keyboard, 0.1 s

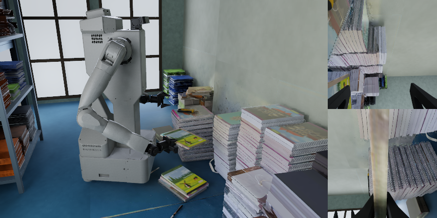R 80 780 1498, 74 7 67, -5 100 -4, 13. L 43 613 1879, 94 -4 -34, -3 -100 1, 74. Camera 1159, 0 34 94, 100 0 0

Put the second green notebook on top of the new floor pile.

R> f26 s2 k1 j1 x13 L> w1
